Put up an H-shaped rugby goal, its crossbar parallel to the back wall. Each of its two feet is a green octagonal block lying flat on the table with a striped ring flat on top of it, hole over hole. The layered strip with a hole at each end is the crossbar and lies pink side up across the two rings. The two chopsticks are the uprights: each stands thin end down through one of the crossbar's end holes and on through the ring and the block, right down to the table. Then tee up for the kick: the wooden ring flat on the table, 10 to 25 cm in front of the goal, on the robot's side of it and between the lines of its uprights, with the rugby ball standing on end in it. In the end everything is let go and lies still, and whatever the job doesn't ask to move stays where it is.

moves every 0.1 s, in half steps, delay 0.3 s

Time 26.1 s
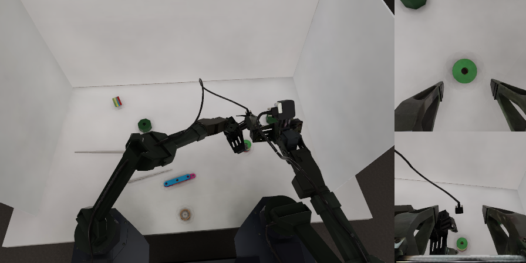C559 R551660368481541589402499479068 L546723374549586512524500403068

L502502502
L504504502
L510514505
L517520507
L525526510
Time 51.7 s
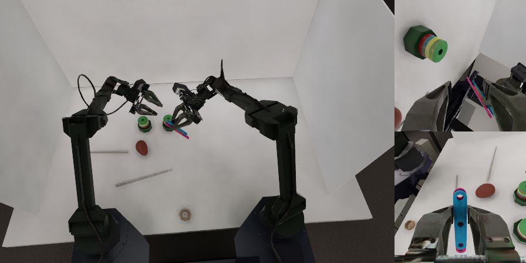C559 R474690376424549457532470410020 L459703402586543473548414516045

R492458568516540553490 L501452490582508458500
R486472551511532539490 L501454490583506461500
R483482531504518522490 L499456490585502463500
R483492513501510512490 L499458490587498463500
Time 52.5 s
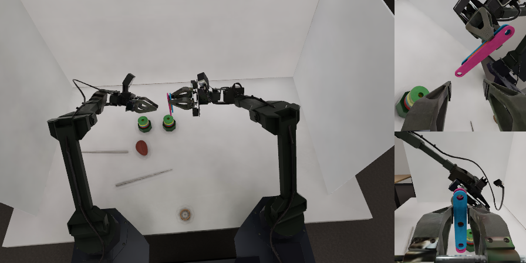C559 R471677396400500494506498400020 L458692398598516489502437422045

R500492504 L515474493564486483500
R500492502 L522478496547490488500
R500492502 L526484498525494494500
R500496502 L528486496512498497500
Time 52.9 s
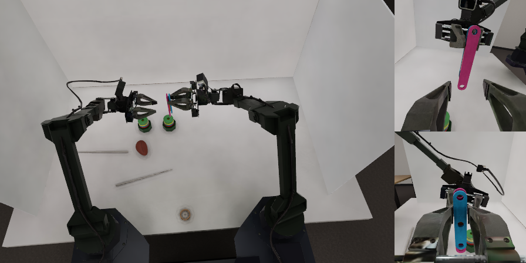C559 R471678396400500494506497400020 L459689396600504501502485401045

R500496502 L526488496
L518490495
L512490497
L510490497
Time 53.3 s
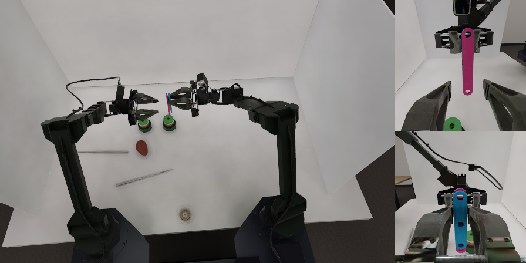C559 R471677396400499494506497400020 L461688396600500506506500400045

L508490497
L508492497
L506496497
L504498498
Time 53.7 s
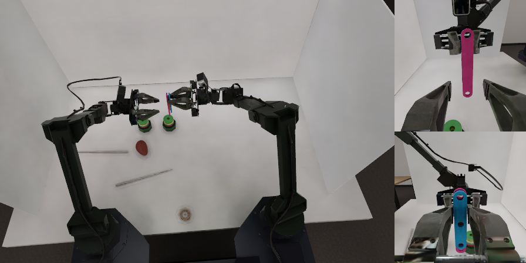C559 R471677396400498494506498400020 L462687396600500506506500400045

hold
hold
hold
L506498500
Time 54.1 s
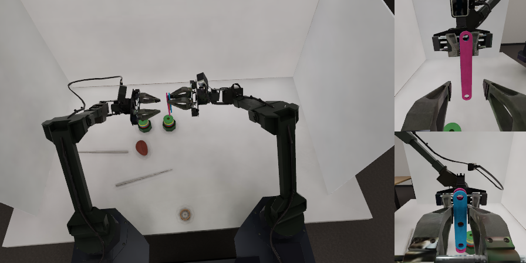C559 R471677396400498494506498400020 L463686396600500506506501400045

L510498499
L524500500
L536502499498498502500
L544502500
L544500500
L534500501
L522500502500498502500
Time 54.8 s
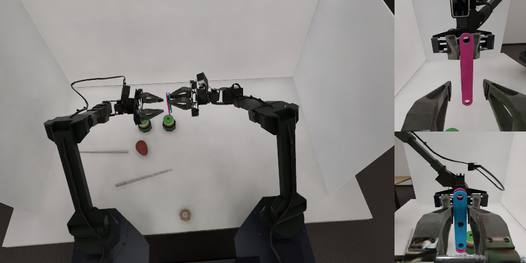C559 R471677396400498494506498400020 L466686396600500506506501400045

L510500503
hold
hold
hold
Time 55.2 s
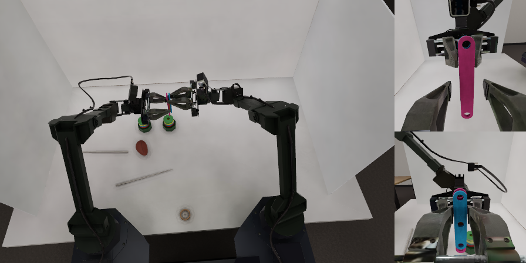C559 R471677396400498494506498400020 L473686396600501506506501400045

hold
L498500500500500500463
L498502500500500500463
L500502500500500500477
L500500500500500500489
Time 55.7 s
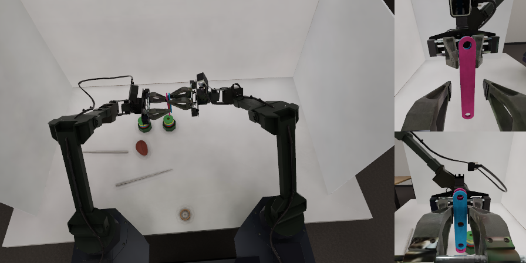C559 R471677396400498494506498400020 L473686396600501507507501400038

L500502500500500500489
L498502500500500500489
R500500502500502500521
R500500500500502500521
R500500500500500500514
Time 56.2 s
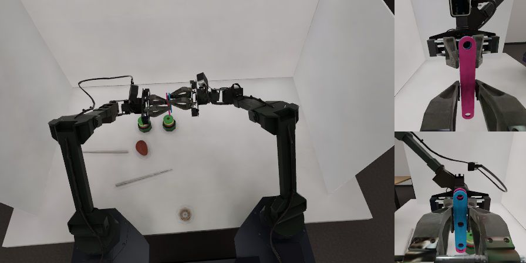C559 R471677396400498494506498400020 L473686396600501507507501400020

hold
hold
hold
hold
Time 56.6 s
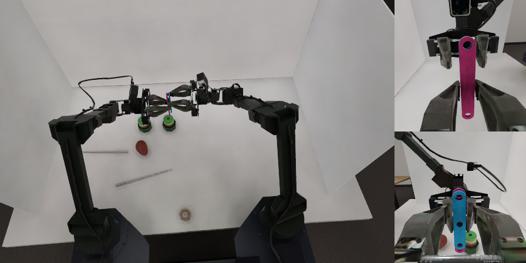C559 R471677396400498494506498400039 L473686396600501507507501400020

R510500501
R520500502
R548496504
R572494504
R602478506500502500528 L498502500495504508490
R620466508502502500528 L496504502493508513490
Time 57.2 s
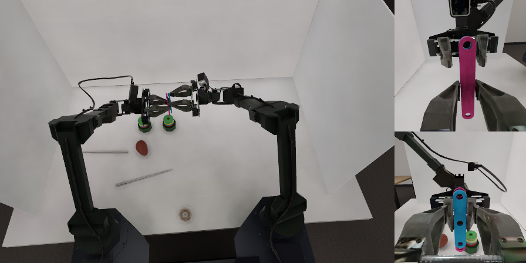C559 R472677396400498493507498400039 L473686396600501507507501400020

R622464506502500500517 L485508507488518529490
R618470504 L477508514486526545490
R584484499 L466516519485532563490
R558492497 L458524523484532573490
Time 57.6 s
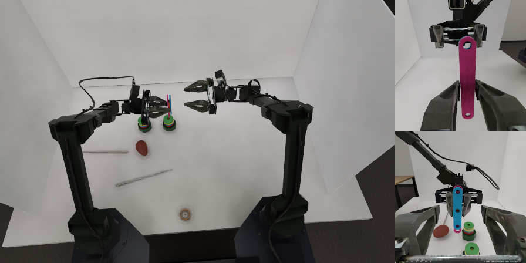C559 R489675398400499494506498400066 L473688395600507502502496400020

R525496492 L454534524487526581490
R509496493 L456544523491522586490
R502496494 L462548521501516588490
R500494494 L462550523509510589490
